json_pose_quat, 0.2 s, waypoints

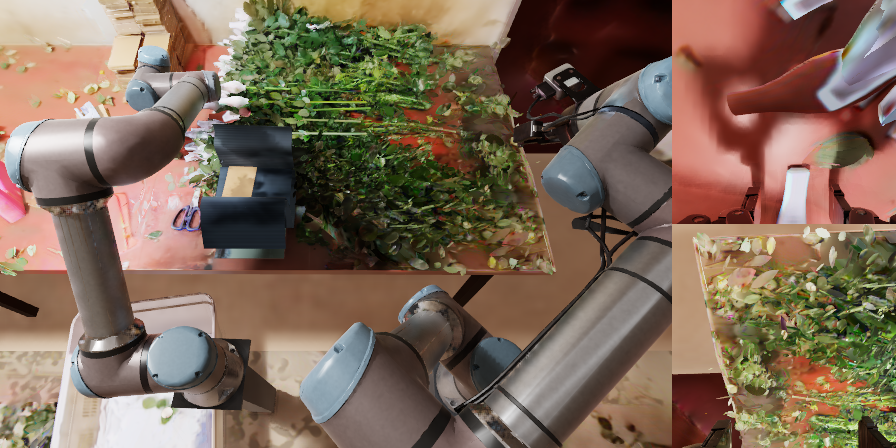R 378 -365 1214, 50 -1 -87, 1 100 -1, 88. L 646 589 806, -27 26 -93, -69 -72 0, 51. Camera -127 3 1795, 47 2 -88, 4 -100 0
{"right": {"position": [0.378, -0.365, 1.214], "rotation": [0.258, 0.001, 0.966, -0.007], "gripper": 0.088}, "left": {"position": [0.646, 0.589, 0.806], "rotation": [0.070, -0.911, 0.367, 0.177], "gripper": 0.051}}

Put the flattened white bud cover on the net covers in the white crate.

{"left": {"position": [0.644, 0.591, 0.799], "rotation": [0.069, -0.911, 0.366, 0.176], "gripper": 0.050}}
